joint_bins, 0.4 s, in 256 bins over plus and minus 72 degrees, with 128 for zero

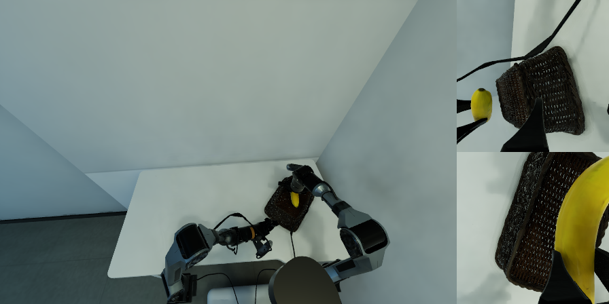R joints 16 93 -72 -13 65 37, 336 -253 177, 18 -16 -97, -29 -95 11, 34. L joints -62 111 -44 17 -32 79, 192 -121 90, 26 -82 -50, -22 46 -86, 72. Camera -57 68 962, 65 0 -76, -5 -100 -3

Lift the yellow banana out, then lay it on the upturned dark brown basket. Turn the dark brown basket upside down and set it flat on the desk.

128 128 128 128 128 128 58 128 128 128 127 127 129 187
